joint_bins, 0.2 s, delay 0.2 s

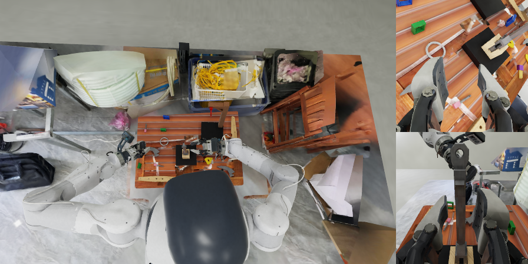R joints -44 -55 -3 -72 -60 -37 -57, 343 41 217, -6 96 27, 100 6 0, 29. L joints 37 -6 17 -104 11 -26 17, 346 282 175, 55 -70 -45, -55 -71 44, 35. Camera 73 3 1325, 30 1 -95, 4 -100 0

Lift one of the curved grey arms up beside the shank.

128 128 128 128 128 128 128 62 129 131 129 108 104 159 122 72
